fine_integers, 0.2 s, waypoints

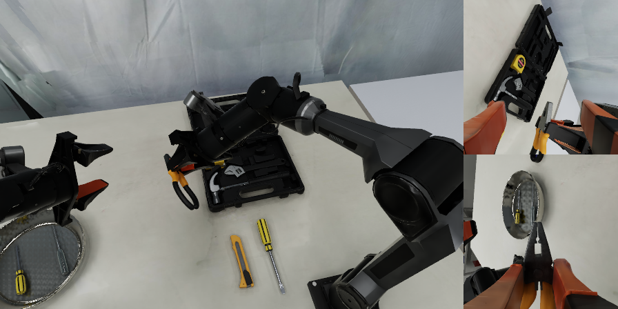R 267 7 241, 0 77 -63, 21 -62 -76, 24. L 261 141 284, 64 -59 -50, 36 -34 87, 68. Camera -92 -15 717, 60 -15 -78, -21 -98 2
26690,660,24125,-22470,-2398,-1071,2421,26080,14090,28357,19539,8499,4970,6772

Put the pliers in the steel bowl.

25070,1602,26381,-21711,-764,-374,0,23030,12177,29622,18413,8576,3667,6822
